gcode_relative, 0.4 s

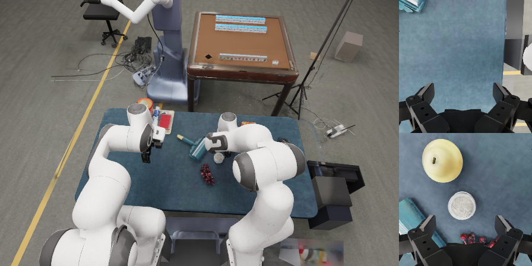R 479 -117 115, 0 0 -100, -86 -51 0, 85. L 324 249 308, -2 1 -100, -100 2 2, 85. Camera -186 -8 1255, 57 2 -82, 7 -100 2

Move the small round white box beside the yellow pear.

T1 G91 G1 X0.2 Y0.1 Z0.1 A0.0 B0.0 C0.0 S84.7
